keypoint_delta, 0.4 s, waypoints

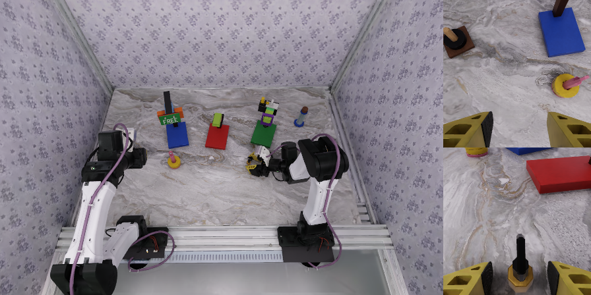R 113 945 477, -88 36 31, 33 0 94, 42. L -314 757 417, -2 77 64, 100 0 3, 43. Camera 957, -1 86 50, 100 1 0

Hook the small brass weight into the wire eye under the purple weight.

R500498500513501538489501468 L500500500496501500505501500
